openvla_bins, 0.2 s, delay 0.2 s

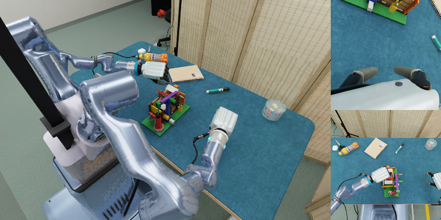R 203 46 795, -16 15 97, 48 -85 21, 28, tips -6 71 133, -4 122 140, -12 86 85, -30 85 81, -49 91 78. L 5 -127 939, 56 54 63, 78 -7 -62, 0, tips -8 85 129, -6 110 137, 5 86 86, 23 87 81, 41 93 79. Camera 780, 0 -68 -73

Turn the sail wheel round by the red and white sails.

128 128 128 128 128 128 77 128 128 128 128 128 128 128 128 128 128 128 128 128 128 128 121 135 122 128 128 128 0 128 128 128 128 128 128 128 128 128 128 128 128 128 128 128
